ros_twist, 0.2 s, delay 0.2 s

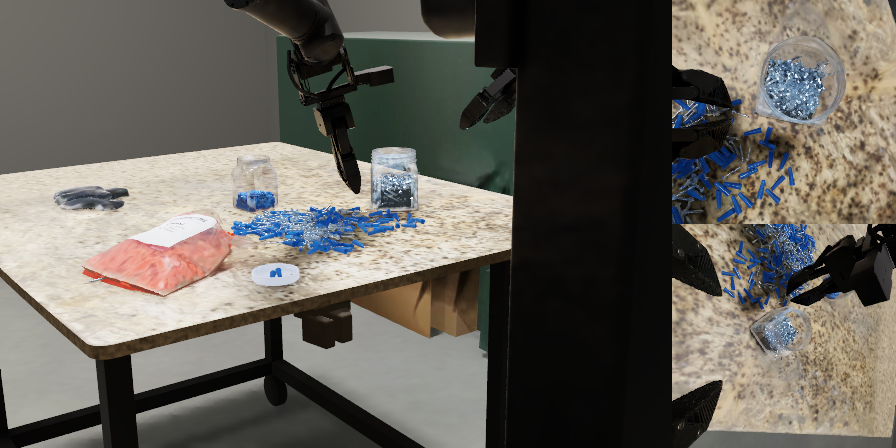R 263 -245 152, 60 23 -76, 35 -94 0, 95. L 400 -81 50, -7 -25 -97, -93 37 -2, 15. Camera -880 826 382, 80 -54 -25, -56 -83 -2

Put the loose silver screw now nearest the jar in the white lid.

right_twist: {linear: {x: 0.000, y: 0.000, z: 0.000}, angular: {x: 0.00, y: 0.00, z: 0.00}}
right_gripper: {position: 0.095}
left_twist: {linear: {x: -0.008, y: -0.020, z: 0.007}, angular: {x: 0.00, y: 0.01, z: -0.46}}
left_gripper: {position: 0.016}
